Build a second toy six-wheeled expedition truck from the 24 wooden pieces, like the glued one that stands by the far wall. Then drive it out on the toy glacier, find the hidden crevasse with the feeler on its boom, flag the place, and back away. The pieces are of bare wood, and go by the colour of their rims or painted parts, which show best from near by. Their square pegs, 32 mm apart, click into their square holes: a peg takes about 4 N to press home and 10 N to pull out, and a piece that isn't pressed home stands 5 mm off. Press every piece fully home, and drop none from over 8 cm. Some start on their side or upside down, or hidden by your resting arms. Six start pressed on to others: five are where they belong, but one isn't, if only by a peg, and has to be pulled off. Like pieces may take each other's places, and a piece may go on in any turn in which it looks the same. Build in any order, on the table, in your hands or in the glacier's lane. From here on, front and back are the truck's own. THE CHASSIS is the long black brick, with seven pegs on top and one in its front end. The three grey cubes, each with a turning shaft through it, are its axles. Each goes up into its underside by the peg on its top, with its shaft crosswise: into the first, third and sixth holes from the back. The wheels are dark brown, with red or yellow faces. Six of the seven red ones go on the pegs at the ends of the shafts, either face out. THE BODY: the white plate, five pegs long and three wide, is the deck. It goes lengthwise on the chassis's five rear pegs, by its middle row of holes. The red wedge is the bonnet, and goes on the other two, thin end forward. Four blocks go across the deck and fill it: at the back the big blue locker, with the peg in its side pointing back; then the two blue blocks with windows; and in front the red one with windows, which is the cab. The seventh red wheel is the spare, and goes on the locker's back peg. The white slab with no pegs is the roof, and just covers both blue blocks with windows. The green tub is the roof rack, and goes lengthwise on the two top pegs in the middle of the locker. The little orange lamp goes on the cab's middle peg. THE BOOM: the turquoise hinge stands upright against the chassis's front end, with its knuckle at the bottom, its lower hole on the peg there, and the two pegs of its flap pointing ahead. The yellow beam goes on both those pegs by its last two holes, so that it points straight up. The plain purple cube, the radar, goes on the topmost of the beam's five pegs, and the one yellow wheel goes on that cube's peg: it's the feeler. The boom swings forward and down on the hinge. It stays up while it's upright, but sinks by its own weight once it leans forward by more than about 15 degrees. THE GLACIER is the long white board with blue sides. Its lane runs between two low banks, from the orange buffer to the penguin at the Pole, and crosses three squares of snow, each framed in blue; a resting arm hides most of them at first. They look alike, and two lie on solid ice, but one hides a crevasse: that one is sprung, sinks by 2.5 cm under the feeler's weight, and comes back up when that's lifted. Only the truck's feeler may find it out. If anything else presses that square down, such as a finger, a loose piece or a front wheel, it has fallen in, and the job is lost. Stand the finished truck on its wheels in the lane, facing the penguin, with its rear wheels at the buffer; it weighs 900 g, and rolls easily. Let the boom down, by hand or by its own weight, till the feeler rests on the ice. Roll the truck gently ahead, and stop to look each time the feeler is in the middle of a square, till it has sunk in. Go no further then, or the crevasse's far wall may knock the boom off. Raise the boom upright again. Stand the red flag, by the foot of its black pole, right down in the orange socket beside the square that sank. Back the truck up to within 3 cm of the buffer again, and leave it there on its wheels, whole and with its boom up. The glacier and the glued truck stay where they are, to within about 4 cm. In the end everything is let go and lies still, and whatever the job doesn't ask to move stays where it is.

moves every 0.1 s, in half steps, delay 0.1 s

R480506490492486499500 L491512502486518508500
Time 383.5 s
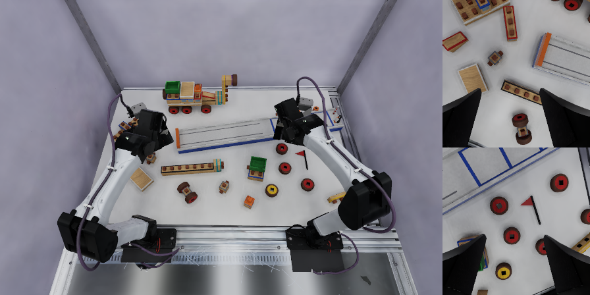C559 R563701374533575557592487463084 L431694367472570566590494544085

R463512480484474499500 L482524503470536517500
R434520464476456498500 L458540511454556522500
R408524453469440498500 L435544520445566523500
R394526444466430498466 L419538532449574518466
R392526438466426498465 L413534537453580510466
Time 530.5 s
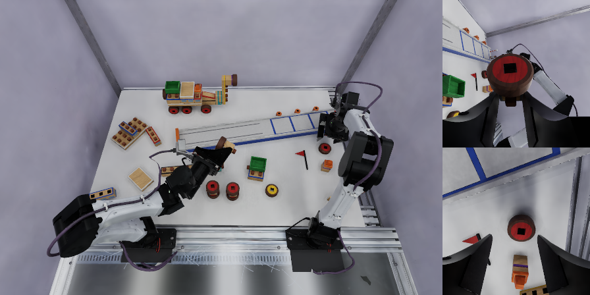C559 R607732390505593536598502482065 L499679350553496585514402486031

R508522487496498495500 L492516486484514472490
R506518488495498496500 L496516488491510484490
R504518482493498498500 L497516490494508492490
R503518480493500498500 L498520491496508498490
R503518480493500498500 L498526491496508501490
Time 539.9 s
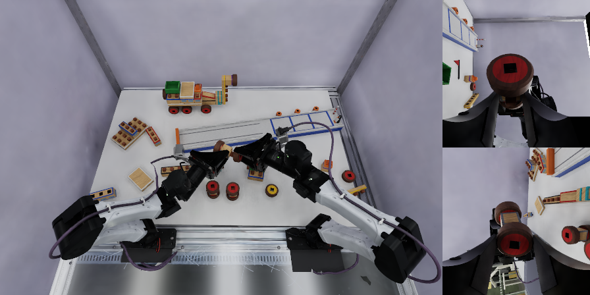C559 R507681348423520561525597499051 L497681348557494582497400495031

R497508500502500499490 L512484486502512493490
R498520497499498496490 L509474488503510490490
R500528497497500492490 L509464488505510486490
R499536496496500491490 L509456486506510485490
R501542494493500490490 L509450486509510481490
R496532491495496494490 L509462488508508487490
R491522484498494497490 L508474491504508492490
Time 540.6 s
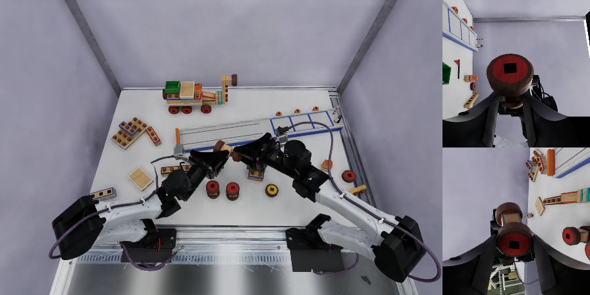C559 R506681348423520561525597499051 L498681348557494582497400495031

R489516481499492498490 L507478492504506492490
R488512477499490498490 L506484495502506493490
R488514477499488498490 L506484495502506493490
R489514478499488498490 L506484495502506493490
R490516480504498505490 L510484493502508493490
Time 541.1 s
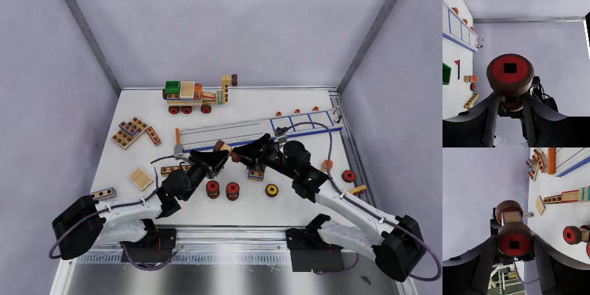C559 R506681347423520561525597499051 L497681348557494582497400495031

R490516483507508512490 L510484490502508493490
R492520486511518519490 L513482488502510493490
R494520489512524523490 L513482488502510493490
R494520492513526525490 L513482488502510493490
R494522495512526523490 L515482486502512493490
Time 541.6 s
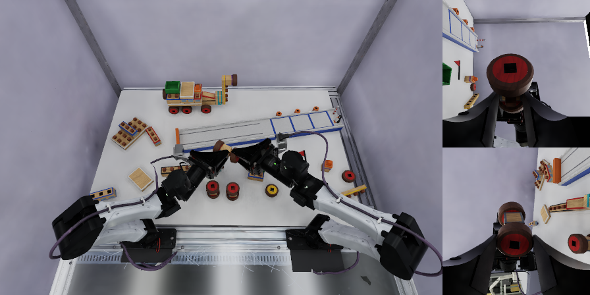C559 R505681347429510570517598504051 L497682348557494582497400495031

R492518496513526525490 L519488481502514496490
R495514496512524523490 L522492476502518499490
R498512497509516518490 L524494475502518499490
R501510494506508511490 L527494470502522499490
R500508493504502505490 L531494465502524499490
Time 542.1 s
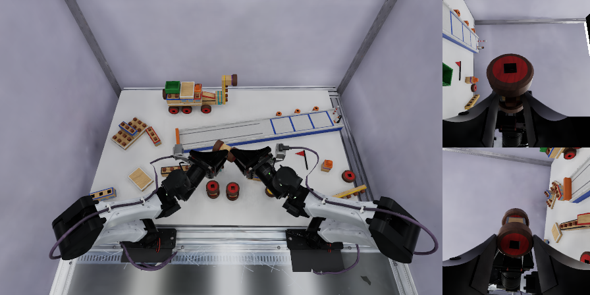C559 R503682348441495581505599510051 L497682349556494583497400495031

R498506491 L536496461500528500490
R500506493499490496490 L536498461500528500490
R501504494494482489490 L536500461500528500490
R501504494494484489490 L534498462500526500490
R497504492496486491490 L534498462500526500490
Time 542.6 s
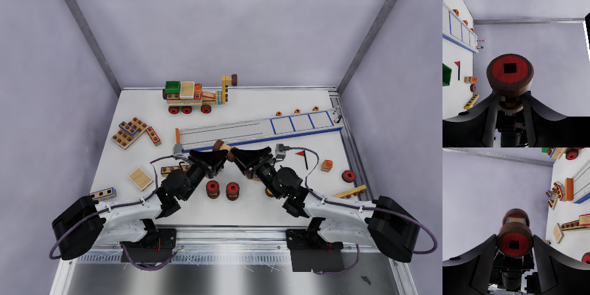C559 R504681348440494580504599510051 L497681349557494582497400495031

R495506494496490495490 L533500463501524502490
R496506495498492497490 L532500466501524502490
R496506495498494497490 L531500467500524500490
R496504495498494497490 L529500469500522500490
R496506495498496497490 L529500469501522502490
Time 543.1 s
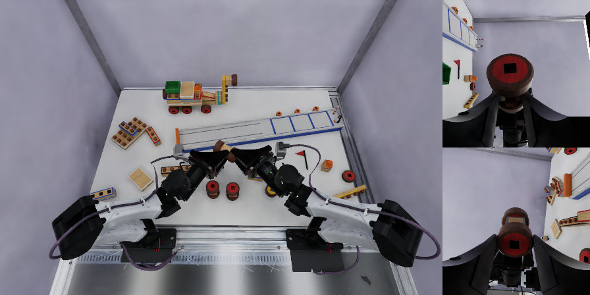C559 R504681347437497578506599509051 L497681348557494582496400495031

R495504496 L526498471501522502490
R495504496 L526498471501522502490
R495504496 L526498471500522500490
R495502496 L526496471500522500490
R496502498 L526496471502522499490
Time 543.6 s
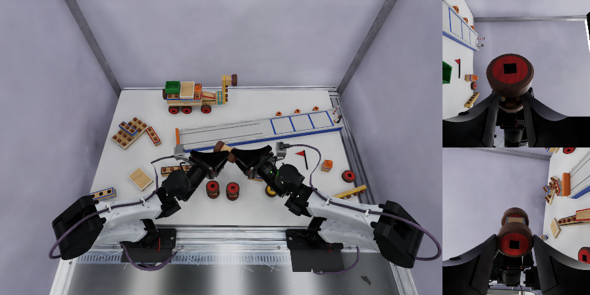C559 R504682347437498578507599508051 L498682348558494581497400495031

R496500498 L526496471502522499490
R495500496 L526494471502522499490
R495500496 L526494471502522499490
R498500497 L519496479502516499490
R500500497 L513496483502514499490
R502500496 L509496488502510499490
R504500495501498502490 L504496492502508499490
R505498496 L499498498502506499490
R505498496 L494498502502502499490
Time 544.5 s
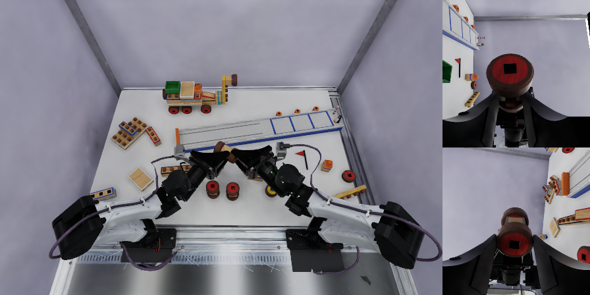C559 R504682347437498578507599508051 L498682348558495581497400495031

R508498497501500502490 L489498506502500499490
R508498497 L489498506
R508498497 L489498506
R506498498 L488498507
R506498498 L489498508
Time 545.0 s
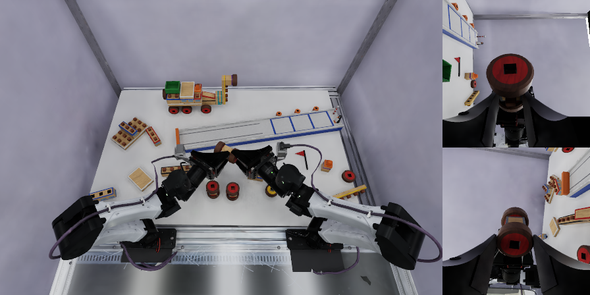C559 R504682347437498577507599508051 L498682347559494580497400495031

R506500498 L489500508
R507500500 L490500507
R507500500 L490500507
R507500500 L492500506
R507500502 L492500506
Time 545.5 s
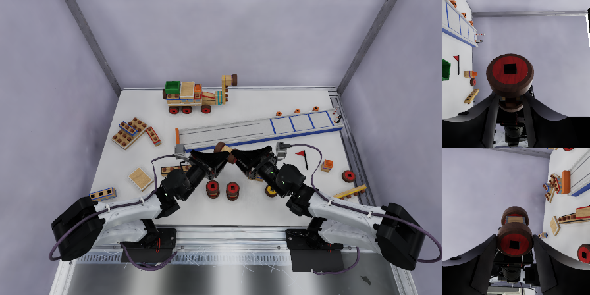C559 R504682346436498577507599508051 L498682347561494579496400495031

R507502502 L493502508500494500490
R507504502 L493502508500494500490
R507502502 L493502508500494500490
R505502504 L492500509500492500490
R505500506 L493498510499492498490
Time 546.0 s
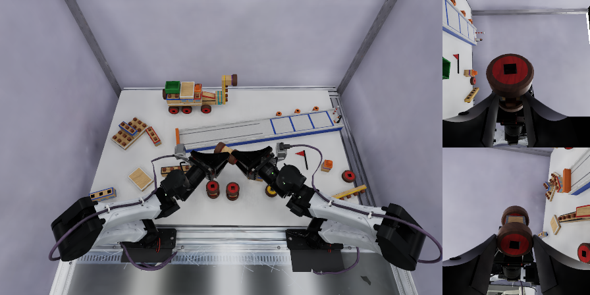C559 R504682346435498576506599508051 L498682346562494578496400495031

R505498506 L493498510499492498490
R505498506 L493498510499494498490
R502500503 L496500505500496500490
R500502500500500500490 L500502500500500500490
R500502500500500500515
R498502501500500500515
R498502501500500500514
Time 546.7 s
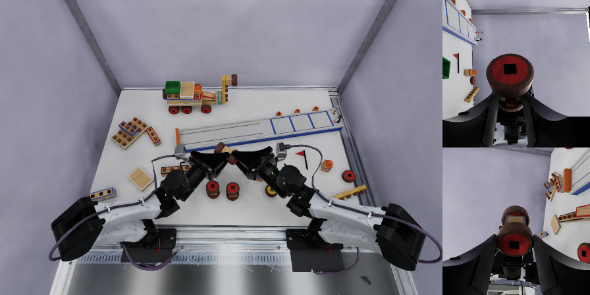C559 R505682346435497576506599509057 L498682346562494578496400495031

R495504496
R491508492 L501496502
R491510492498496497500 L501496502
R491510492498496497500
R516510478498496497500
R541510467496496495500
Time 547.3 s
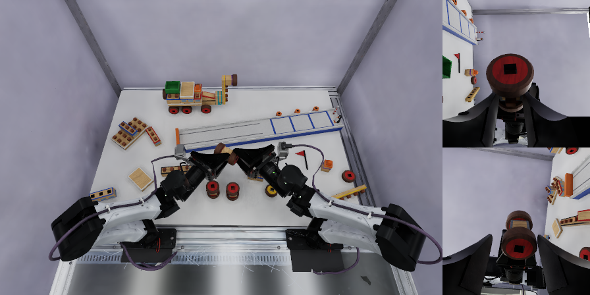C559 R506681347437496578505599510065 L498682346562494578497400495031

R539510469498496497500 L502524506505504524490
R522508479496496495500 L503550510510510550490
R498526494493496490500 L496570518514512569490
R488540501490496487500 L495576516516518578490
R490530500492496489500 L485574514517526584490
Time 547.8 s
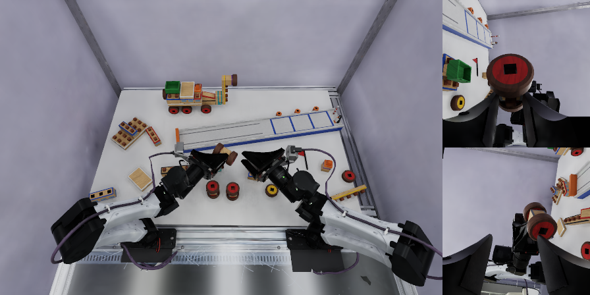C559 R512678343437492578502599512065 L496689349562503578515401492031

R493520498495496494500 L477578512518534591490
R495512496496496495500 L462582506517542594490
R496506498 L453584497515548594490
R497504500 L445584483514556589490
L440580472513564585490
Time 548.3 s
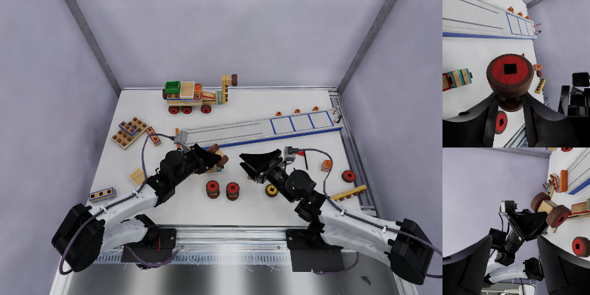C559 R511682342436498577506599508065 L488703355564529571559422479031

L437570459514574576490
R501496502 L435562449514582569490
R501494502 L438550436514592556490
R501494502 L441544427516600545490
R501494502 L452530421525606527490
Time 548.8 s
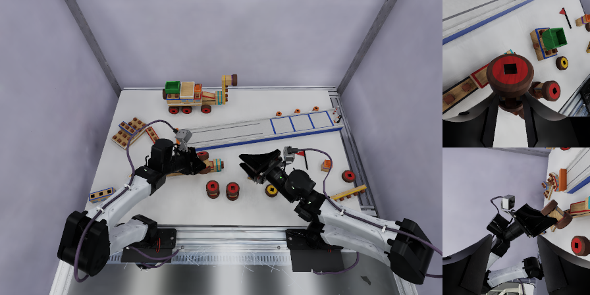C559 R510683342435498576507599508065 L474714353568552552574455449031

R501496502 L461518414530612510490
R500494500 L480502420546610488490
R500496500 L496486431557606470490
R500496500 L512482446570592453490
R500496500 L522482459577582443490
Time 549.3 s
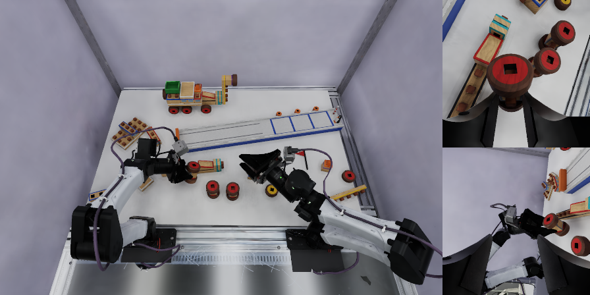C559 R510683342435498576507599508065 L464720346583551523539477411031

R500496500 L530504463572564439490
R500496500 L532532456560548440490
R500496500 L529550449534530452490
R500496500 L523552453515516464490
R500496500 L517530465503506473490
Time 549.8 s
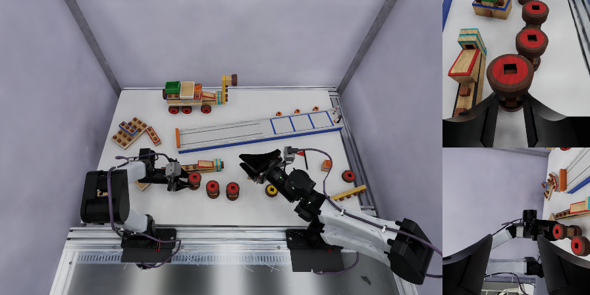C559 R510683342435498576507599508065 L465731340596526505505502400031

R500496500 L513516473492502479490
R500496500 L511502474489500481490
R500496500 L508500474486500488490
R500496500 L506500471484500492490
R500496500 L506500471482500493490
